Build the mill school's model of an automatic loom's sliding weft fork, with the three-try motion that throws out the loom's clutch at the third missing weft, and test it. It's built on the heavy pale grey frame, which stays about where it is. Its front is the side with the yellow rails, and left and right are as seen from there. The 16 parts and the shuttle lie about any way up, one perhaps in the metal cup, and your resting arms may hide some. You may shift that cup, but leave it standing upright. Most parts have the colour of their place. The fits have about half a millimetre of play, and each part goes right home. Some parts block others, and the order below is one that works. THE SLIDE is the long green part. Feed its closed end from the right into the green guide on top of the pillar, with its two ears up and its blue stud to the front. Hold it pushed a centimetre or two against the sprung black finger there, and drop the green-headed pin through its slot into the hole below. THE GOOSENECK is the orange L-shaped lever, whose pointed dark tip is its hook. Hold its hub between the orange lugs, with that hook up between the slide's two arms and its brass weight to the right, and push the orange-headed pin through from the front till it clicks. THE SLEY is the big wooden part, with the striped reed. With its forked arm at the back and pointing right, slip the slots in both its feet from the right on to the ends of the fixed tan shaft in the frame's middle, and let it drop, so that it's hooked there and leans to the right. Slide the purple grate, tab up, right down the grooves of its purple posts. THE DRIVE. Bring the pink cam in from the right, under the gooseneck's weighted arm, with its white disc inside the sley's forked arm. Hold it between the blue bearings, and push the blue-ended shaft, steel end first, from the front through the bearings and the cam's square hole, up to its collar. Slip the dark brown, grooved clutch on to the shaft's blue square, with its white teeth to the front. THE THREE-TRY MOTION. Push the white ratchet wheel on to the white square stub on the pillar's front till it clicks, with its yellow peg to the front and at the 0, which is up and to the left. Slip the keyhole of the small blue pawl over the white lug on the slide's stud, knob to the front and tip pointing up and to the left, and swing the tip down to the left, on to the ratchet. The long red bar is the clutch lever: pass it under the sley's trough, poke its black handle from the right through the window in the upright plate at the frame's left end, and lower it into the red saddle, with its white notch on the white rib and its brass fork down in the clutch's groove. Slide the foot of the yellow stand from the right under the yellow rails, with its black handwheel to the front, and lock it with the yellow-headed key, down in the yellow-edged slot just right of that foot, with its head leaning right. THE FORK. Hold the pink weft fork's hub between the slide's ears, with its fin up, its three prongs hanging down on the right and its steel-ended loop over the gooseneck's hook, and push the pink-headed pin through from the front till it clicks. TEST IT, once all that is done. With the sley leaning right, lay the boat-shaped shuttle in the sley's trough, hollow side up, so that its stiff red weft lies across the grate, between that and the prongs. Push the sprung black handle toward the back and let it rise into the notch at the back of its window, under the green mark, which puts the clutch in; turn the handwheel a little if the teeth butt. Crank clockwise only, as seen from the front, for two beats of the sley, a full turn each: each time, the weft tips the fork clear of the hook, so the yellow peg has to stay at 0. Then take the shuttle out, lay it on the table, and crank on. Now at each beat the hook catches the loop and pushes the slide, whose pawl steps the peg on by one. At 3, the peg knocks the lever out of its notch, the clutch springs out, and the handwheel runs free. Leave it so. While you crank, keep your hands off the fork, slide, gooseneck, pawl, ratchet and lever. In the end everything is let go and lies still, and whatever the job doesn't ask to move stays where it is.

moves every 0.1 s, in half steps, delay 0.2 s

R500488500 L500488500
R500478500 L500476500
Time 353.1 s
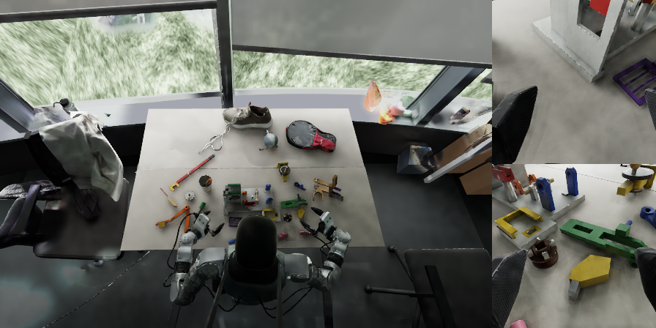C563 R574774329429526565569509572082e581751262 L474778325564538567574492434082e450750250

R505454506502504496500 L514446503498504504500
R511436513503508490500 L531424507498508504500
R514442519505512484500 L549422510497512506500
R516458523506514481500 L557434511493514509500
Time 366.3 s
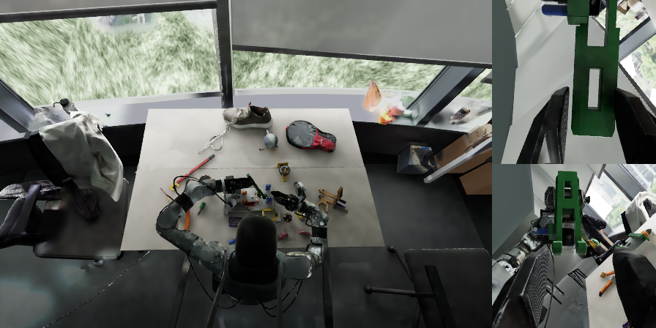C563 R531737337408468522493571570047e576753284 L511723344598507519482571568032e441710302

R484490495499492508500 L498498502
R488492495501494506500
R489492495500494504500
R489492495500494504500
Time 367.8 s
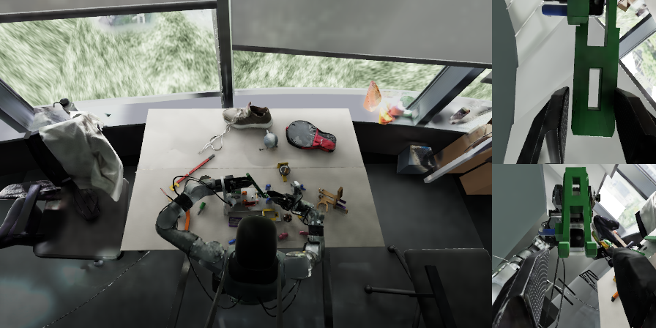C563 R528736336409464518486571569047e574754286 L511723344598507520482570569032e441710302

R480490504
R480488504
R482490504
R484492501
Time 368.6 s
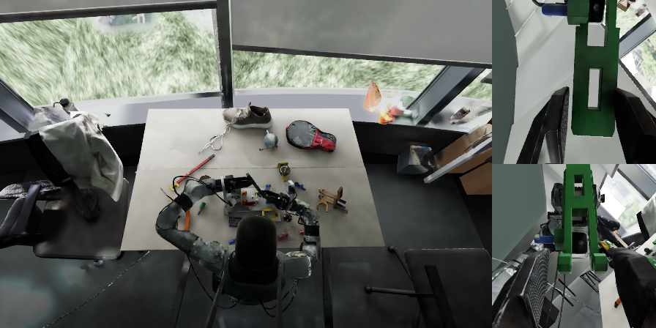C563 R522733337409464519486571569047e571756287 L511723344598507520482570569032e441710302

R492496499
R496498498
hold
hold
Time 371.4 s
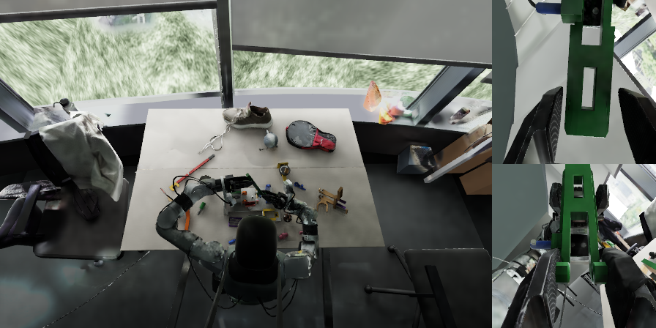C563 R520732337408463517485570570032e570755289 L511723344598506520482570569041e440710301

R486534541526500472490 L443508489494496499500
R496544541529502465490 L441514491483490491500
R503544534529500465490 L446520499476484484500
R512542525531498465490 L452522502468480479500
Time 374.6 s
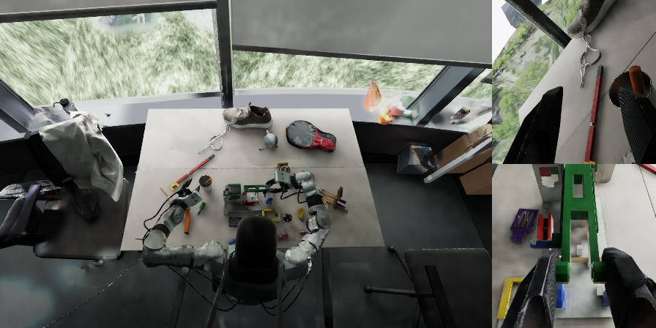C563 R529755352415553496496500600032e574729308 L452746353533530590561566456042e434705279

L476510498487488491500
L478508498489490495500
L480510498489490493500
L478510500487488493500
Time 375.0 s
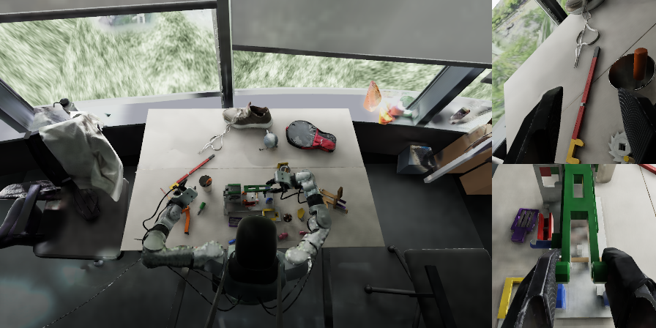C563 R528755352415552496496500600032e574729308 L448748353528537589569557455042e434705278

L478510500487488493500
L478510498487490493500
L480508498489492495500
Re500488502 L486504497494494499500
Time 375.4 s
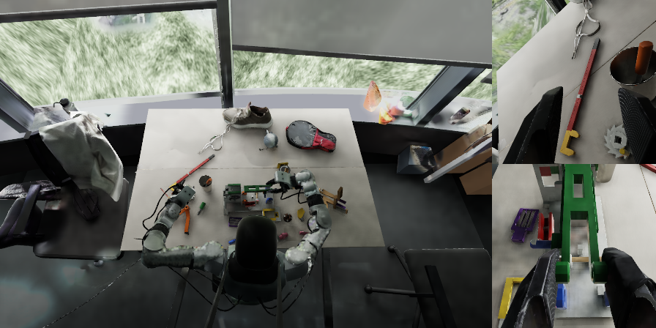C563 R529755352415552496496501600032e575728308 L445750354525542587574550455042e435705278

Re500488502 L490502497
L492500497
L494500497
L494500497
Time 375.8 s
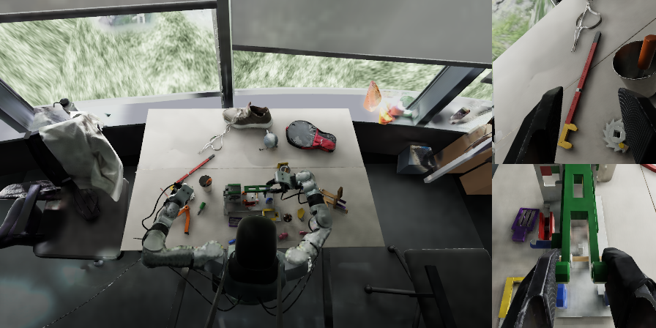C563 R528755351415552496495501600032e575727308 L444750354524544587576548455042e435705278

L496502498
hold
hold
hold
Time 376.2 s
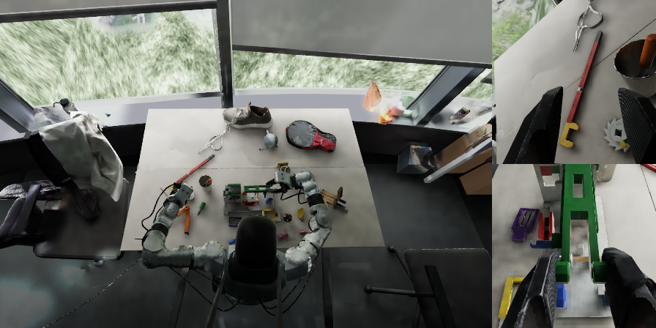C563 R529755352415552496496501600032e575727308 L444750354523544587576548456042e435705278

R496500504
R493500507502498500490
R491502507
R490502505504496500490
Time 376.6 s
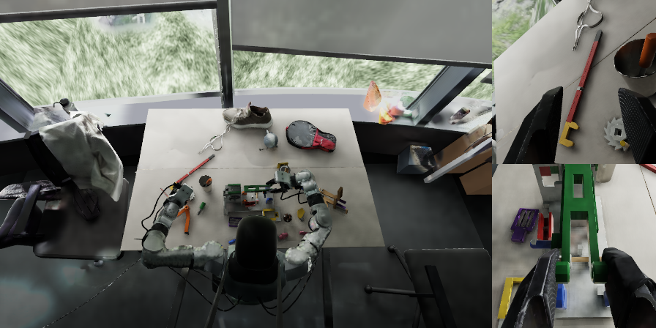C563 R528755352415552497496500600032e574727308 L443750354523544587576548456042e435705278

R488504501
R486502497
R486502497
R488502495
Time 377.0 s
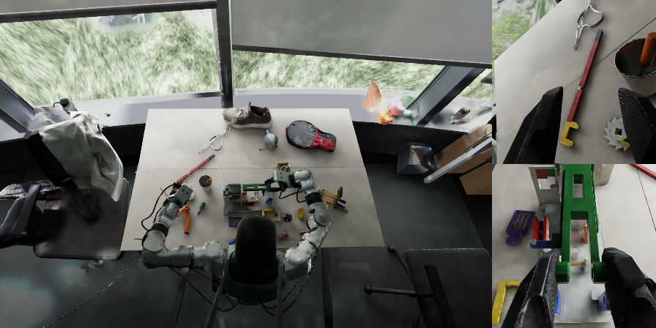C563 R527755353415552497495498600032e573727309 L443750354523544587576548456042e435705278

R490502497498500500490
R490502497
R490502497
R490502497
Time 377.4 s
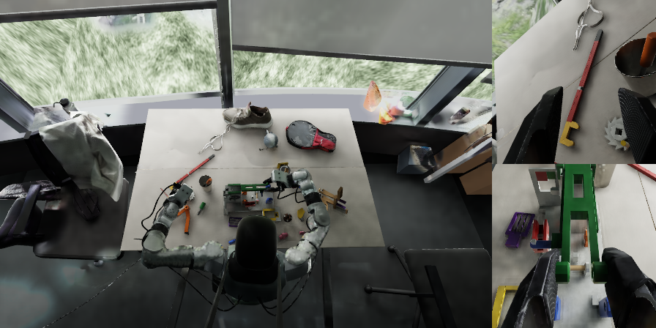C563 R525755353415552497495498600032e573727309 L443750354523544587576548456042e435705278

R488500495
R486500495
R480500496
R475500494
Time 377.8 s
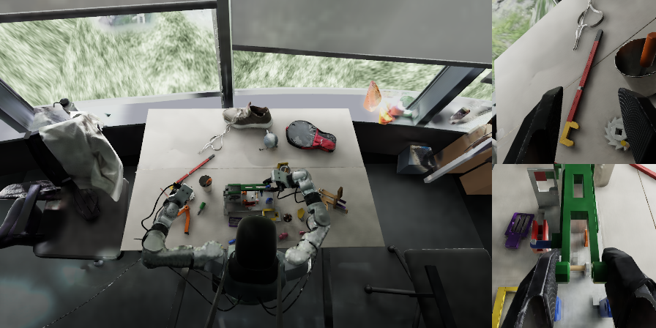C563 R525755353415553497496499600032e573727309 L443750354523544587576548456042e435705278

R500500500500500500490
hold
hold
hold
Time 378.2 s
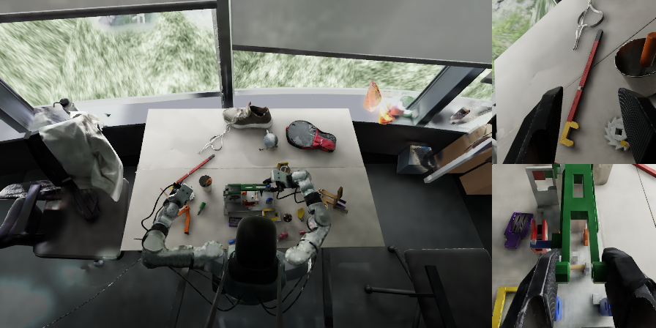C563 R525755353415553498497499600032e573727309 L443750354523544587576548456042e435705278

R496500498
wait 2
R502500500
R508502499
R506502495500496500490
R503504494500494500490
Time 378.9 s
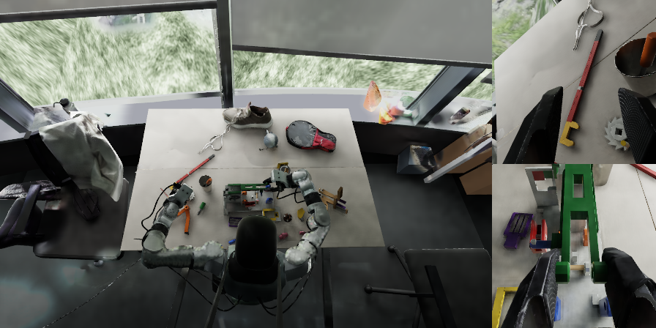C563 R525755353415553497496499600032e573727309 L443750354523544587576548456042e435705278

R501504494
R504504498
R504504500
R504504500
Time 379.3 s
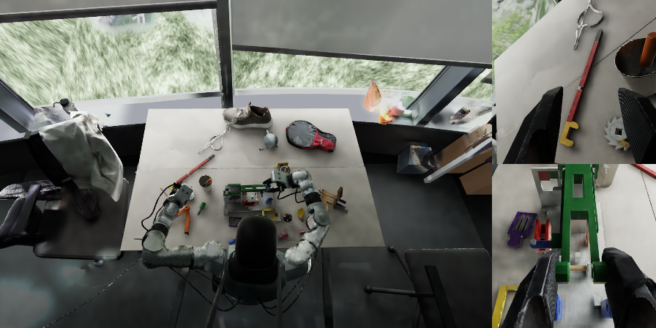C563 R525755352415552495494499600032e573727309 L443750354523544587576548456042e435705278

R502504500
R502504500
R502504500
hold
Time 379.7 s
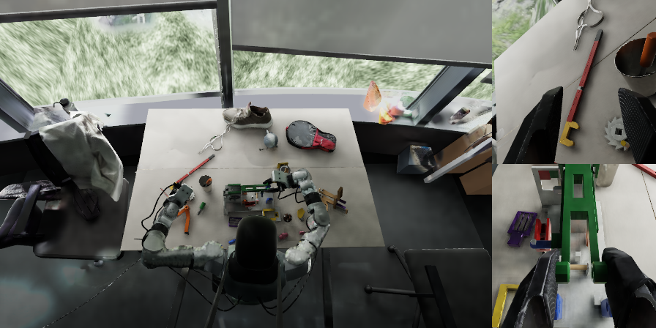C563 R525755352415552495494499600032e573727309 L443750354523544587576548456042e435705278

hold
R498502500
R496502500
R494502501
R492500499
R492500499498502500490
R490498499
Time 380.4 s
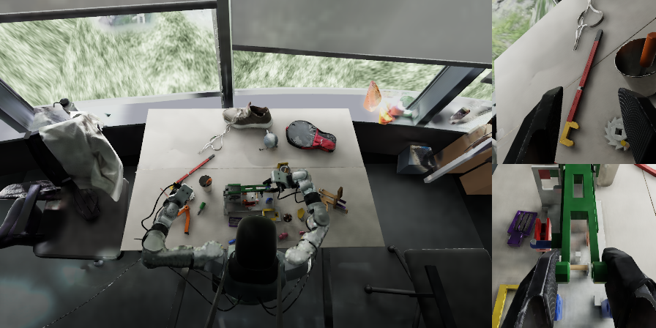C563 R525756352415552495493499600032e573728309 L443750354523544587576548456042e435705278

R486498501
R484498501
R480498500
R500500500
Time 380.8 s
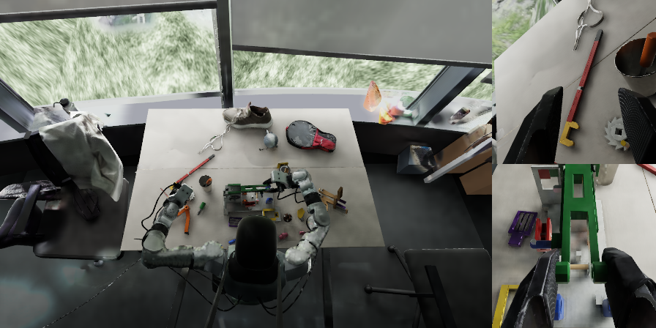C563 R525756352415553495494500600032e573727309 L443750354523544587576548456042e435705278

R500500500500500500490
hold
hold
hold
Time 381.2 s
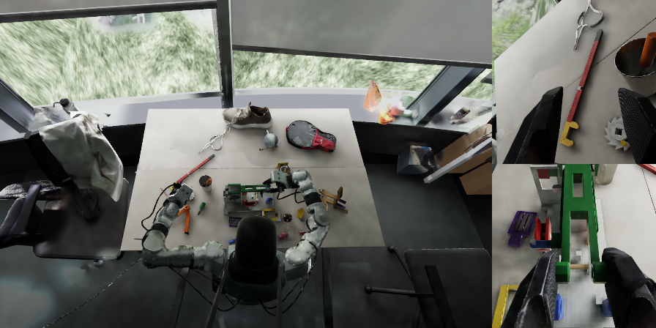C563 R525756352415553496495500600032e573727309 L443750354523544587576548456042e435705278

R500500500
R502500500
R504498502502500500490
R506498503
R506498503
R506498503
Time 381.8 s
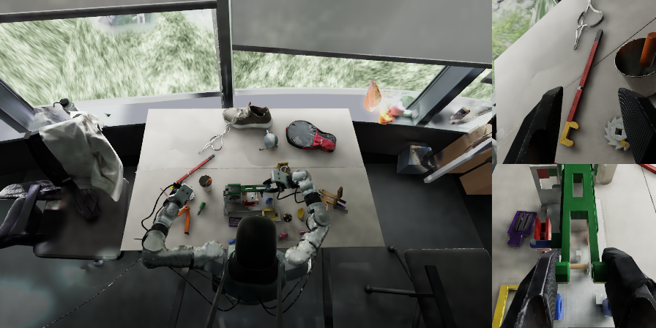C563 R525756352415553496495500600032e573727309 L443750354523544587576548456042e435705278

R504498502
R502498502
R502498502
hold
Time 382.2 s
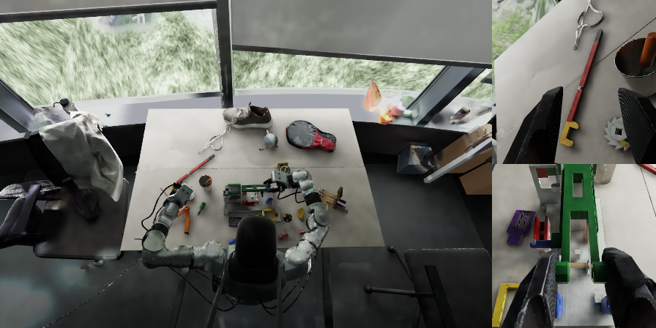C563 R526756353415553496495499600032e573727309 L443750354523544587576548456042e435705278

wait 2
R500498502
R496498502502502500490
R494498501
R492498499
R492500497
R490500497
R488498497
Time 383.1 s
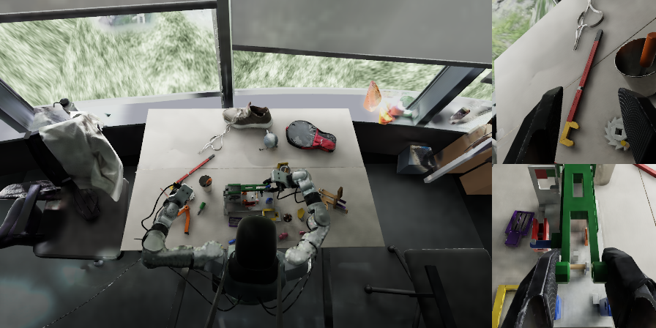C563 R525755353415553497495499600032e573727309 L443750354523544587576548456042e435705278

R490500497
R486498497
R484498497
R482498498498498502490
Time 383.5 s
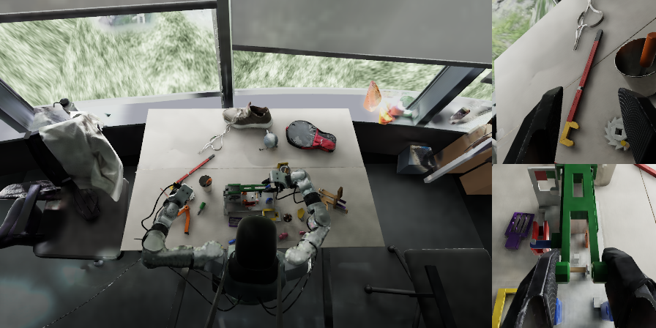C563 R523755353416554497496499600032e573727309 L443750354523544587576548456042e435705278

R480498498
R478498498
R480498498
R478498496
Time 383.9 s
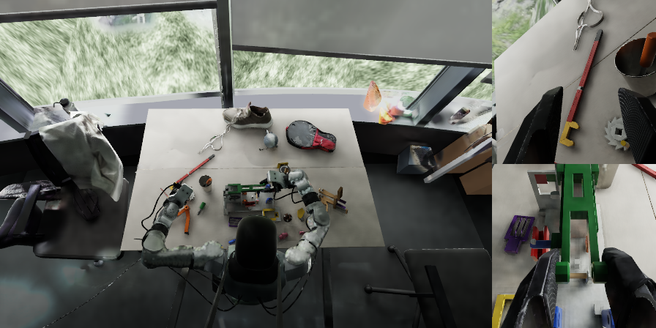C563 R521756352416554496495499600032e572727310 L443750354523544587576548456042e435705278

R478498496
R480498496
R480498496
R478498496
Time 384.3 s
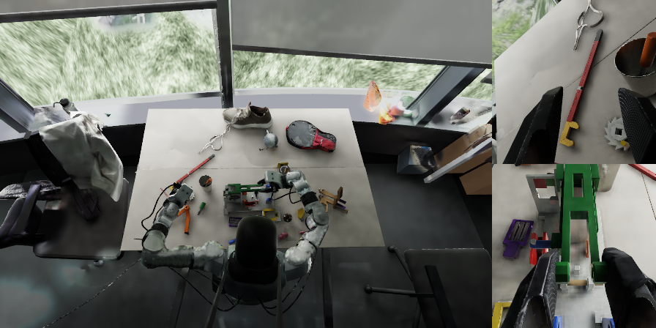C563 R518756352416554497495499600032e572727310 L443750354523544587576548456042e435705278

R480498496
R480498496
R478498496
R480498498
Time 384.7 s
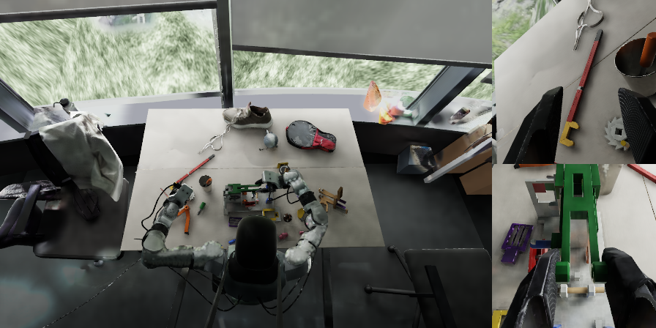C563 R516756352416554497495499600032e571727311 L443750354523544587576548456042e435705278

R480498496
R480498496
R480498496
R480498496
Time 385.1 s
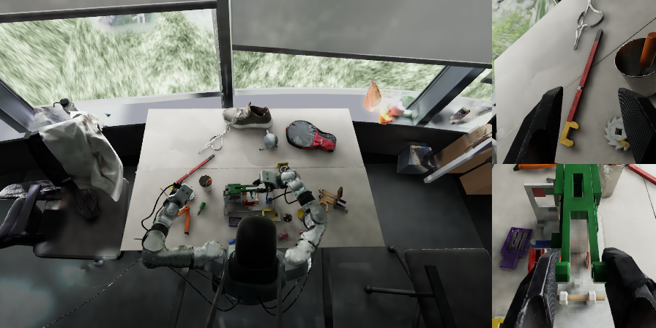C563 R513756352416554497495499600032e570727311 L443750354523544587576548456042e435705278

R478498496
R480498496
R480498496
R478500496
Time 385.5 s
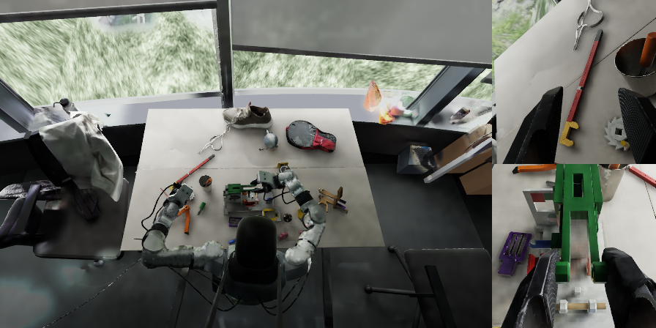C563 R511756352416554497495499600032e569728312 L443750354523544587576548456042e435705278

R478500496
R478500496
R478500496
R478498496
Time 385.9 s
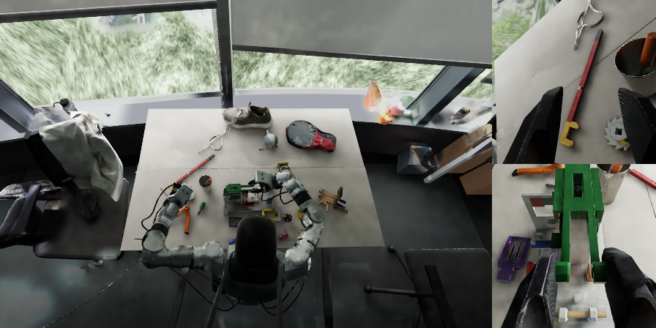C563 R508756352416553497495499600032e568728312 L443750354523544587576548456042e435705278

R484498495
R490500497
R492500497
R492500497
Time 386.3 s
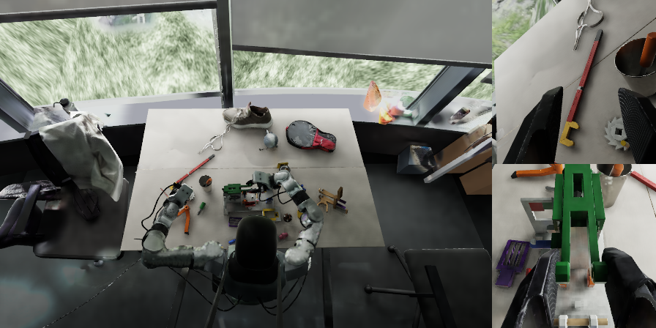C563 R507756351416554497495499600032e567728313 L443750354523544587576548456042e435705278

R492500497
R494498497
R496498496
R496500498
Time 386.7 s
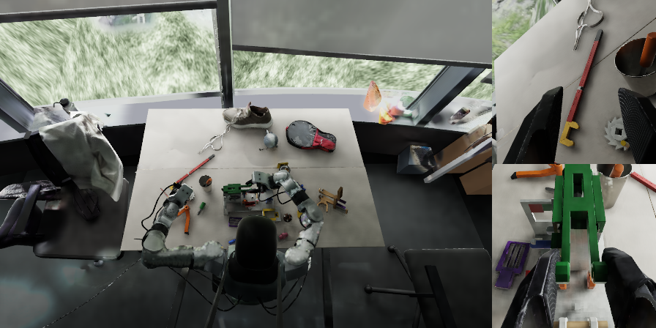C563 R506756351415553497495499600032e567728313 L443750354523544587576548456042e435705278

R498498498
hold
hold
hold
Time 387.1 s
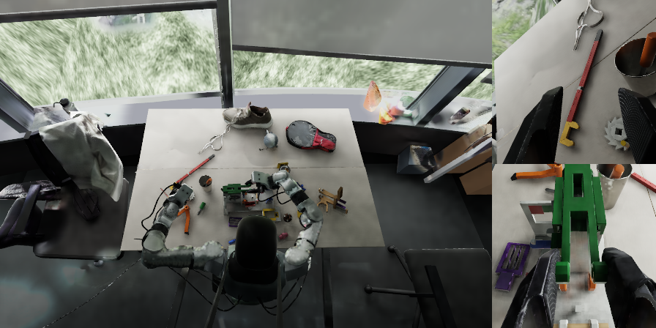C563 R506756351415553497495499600032e567728313 L443750354523544587576548456042e435705278

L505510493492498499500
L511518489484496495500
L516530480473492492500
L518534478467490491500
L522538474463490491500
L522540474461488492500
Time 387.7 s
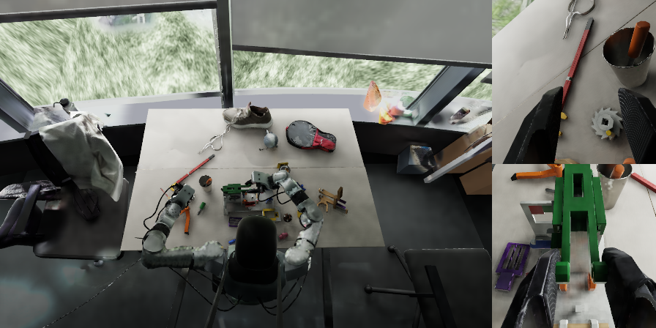C563 R506756351415553497495499600032e567728313 L445755351522553582578541453042e435704278

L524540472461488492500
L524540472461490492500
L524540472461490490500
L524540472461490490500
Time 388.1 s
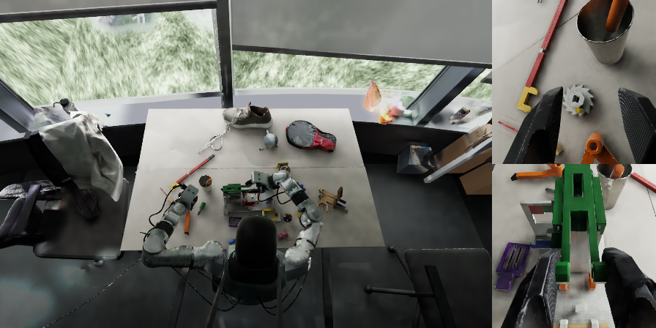C563 R506756351415553497495499600032e567728313 L449763346519572567583524451042e435705279

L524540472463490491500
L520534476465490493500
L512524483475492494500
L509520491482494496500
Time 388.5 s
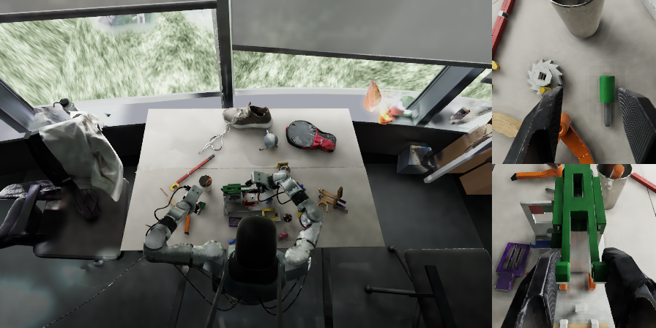C563 R506756351415553497495499600032e567728313 L453770342520584550587508451042e434707283

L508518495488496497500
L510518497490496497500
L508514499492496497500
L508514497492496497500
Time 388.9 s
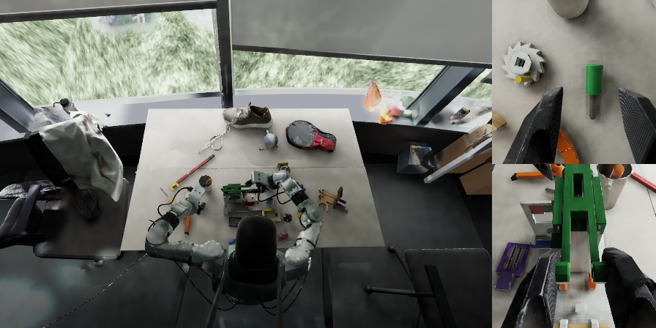C563 R506756351415553497495499600032e567728313 L455774341520588543588502453042e435708287

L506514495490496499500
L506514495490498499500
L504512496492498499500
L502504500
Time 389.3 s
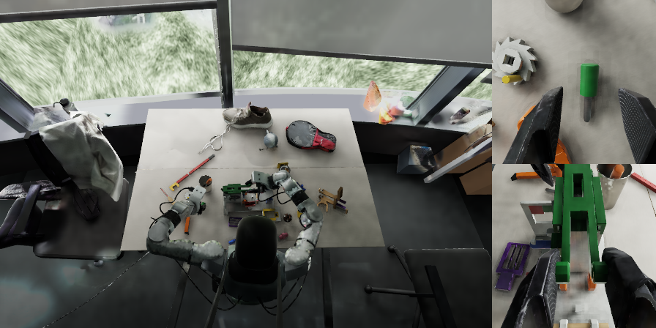C563 R506756351415553497495499600032e567728313 L456777340521590538589499455042e435710289

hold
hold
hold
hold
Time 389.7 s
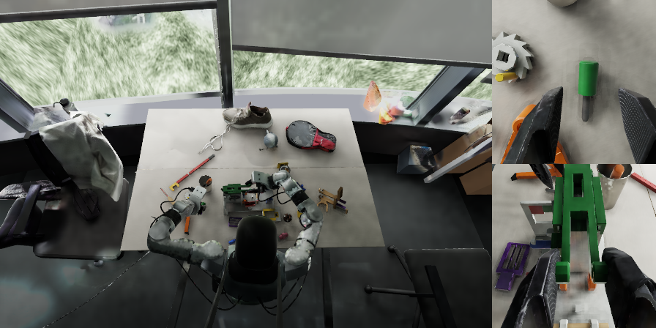C563 R506756351415553497495499600032e567728313 L456778340521591537589498455042e435710290

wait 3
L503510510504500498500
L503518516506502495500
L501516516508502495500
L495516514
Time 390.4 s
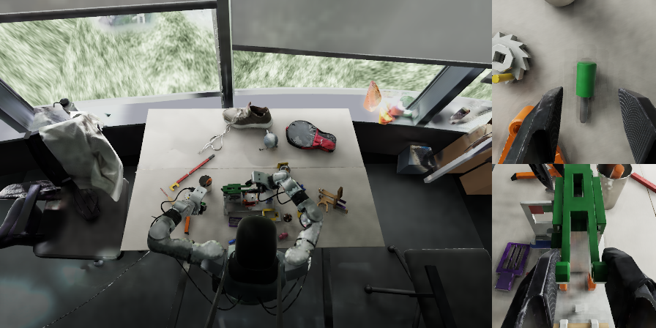C563 R506756351415553497495499600032e567728313 L457779341522590538590496456042e435711291

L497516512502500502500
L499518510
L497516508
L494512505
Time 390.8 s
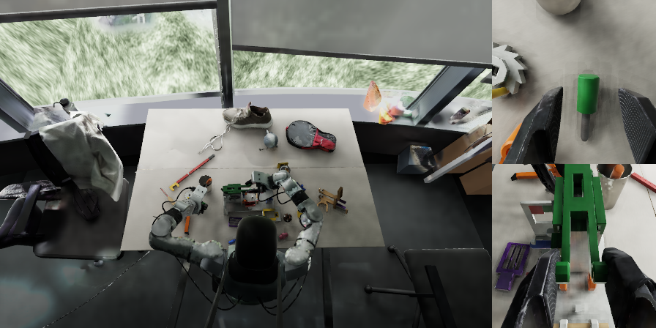C563 R506756351415553497495499600032e567728313 L457782343524589539589496455042e436713293

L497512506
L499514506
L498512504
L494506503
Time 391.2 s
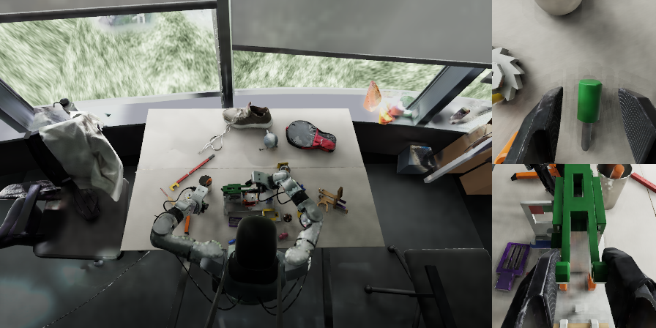C563 R506756351415553497495499600032e567728313 L458784344524589538589496455042e436714294

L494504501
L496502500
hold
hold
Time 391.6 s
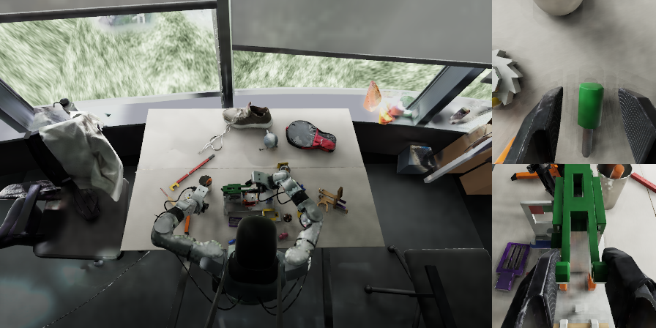C563 R506756351415553497495499600032e567728313 L457785344523589539590496456042e436715295

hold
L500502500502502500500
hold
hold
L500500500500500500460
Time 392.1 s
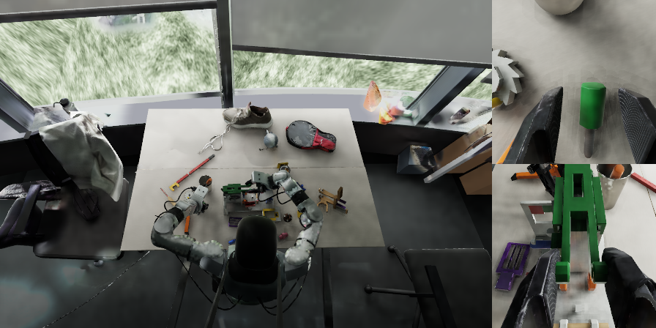C563 R506756351415553497495499600032e567728313 L457785344523589539589497455042e436715295

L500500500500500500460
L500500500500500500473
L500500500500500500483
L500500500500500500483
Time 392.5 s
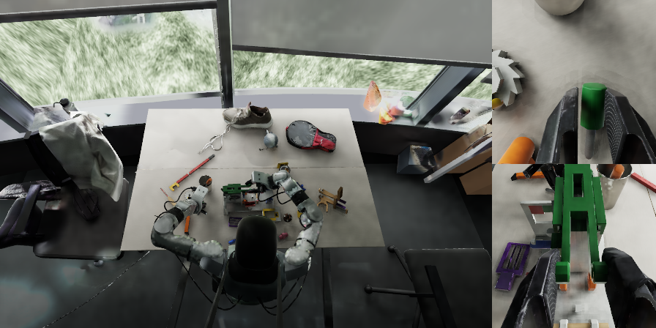C563 R506756351415553497495499600032e567728313 L457785344523589540589497455018e436715295

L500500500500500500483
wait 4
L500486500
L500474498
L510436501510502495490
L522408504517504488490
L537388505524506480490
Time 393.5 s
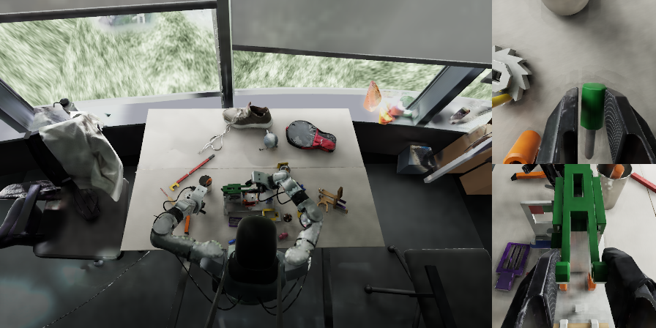C563 R506756351415553497495499600032e567728313 L456782344522589540589499455018e436713293

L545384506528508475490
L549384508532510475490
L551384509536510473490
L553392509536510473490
